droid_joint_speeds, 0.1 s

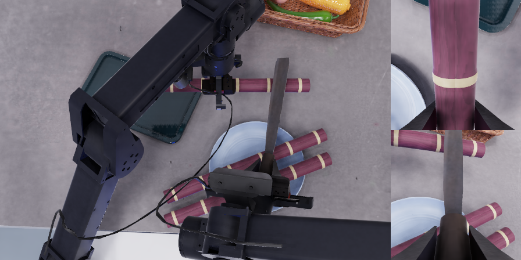R joints 81 101 71 -76 61 92, 190 -53 161, 83 -26 -49, -15 -96 25, 26. L joints -38 134 132 -88 -1 -129, 364 34 124, -1 1 -100, 100 4 -1, 28. Camera -13 11 852, 36 9 -93, 5 -100 -7

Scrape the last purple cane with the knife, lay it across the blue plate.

[0.07, -0.13, -0.33, 1.30, -0.02, -1.27, 1.00, -0.05, -0.03, -0.01, 0.01, 0.00, -0.08, 1.00]
